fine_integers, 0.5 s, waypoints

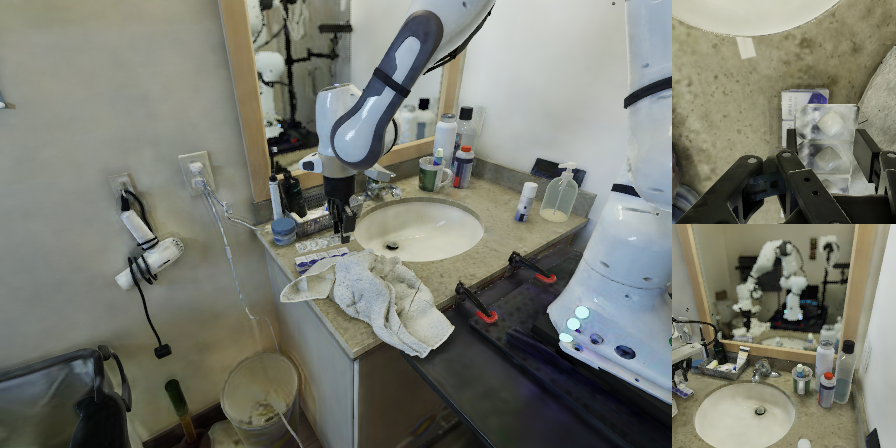R 472 232 74, -2 -1 -100, -98 21 2, 45. Camera -103 602 523, 73 -45 -52, -54 -84 -3
47249,23190,7439,19597,-24324,-94,4521

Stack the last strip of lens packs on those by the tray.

48261,23564,3497,19752,-24473,-183,2004
